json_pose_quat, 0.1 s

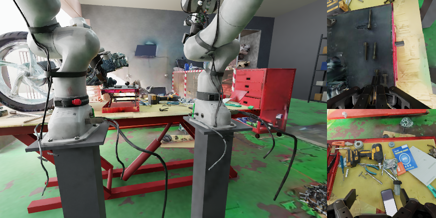R 349 -352 384, 46 1 -89, -1 -100 -2, 90. L 334 211 176, 20 -30 -93, -97 7 -23, 5. Camera -685 87 233, 95 -22 -22, -23 -97 0
{"right": {"position": [0.349, -0.352, 0.384], "rotation": [0.008, -0.972, 0.008, -0.236], "gripper": 0.090}, "left": {"position": [0.334, 0.211, 0.176], "rotation": [0.026, 0.658, -0.730, 0.184], "gripper": 0.005}}

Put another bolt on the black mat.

{"left": {"position": [0.343, 0.217, 0.173], "rotation": [0.017, 0.662, -0.730, 0.171], "gripper": 0.000}}
